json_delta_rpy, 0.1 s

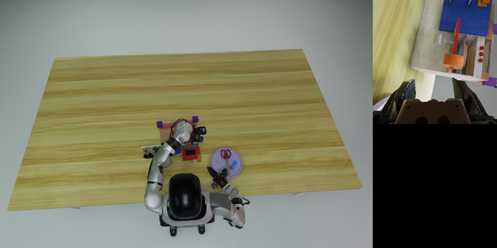R 219 -141 87, 79 60 -16, 5 19 98, 47. L 345 -86 249, 3 -50 -87, 100 9 -1, 23. Camera -110 -7 1299, 46 -1 -89, -4 -100 -1

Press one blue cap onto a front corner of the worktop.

{"right": {"grip": 0.61}, "left": {"position": {"x": -1.4, "y": -0.8, "z": -1.1}, "grip": 0.00}}
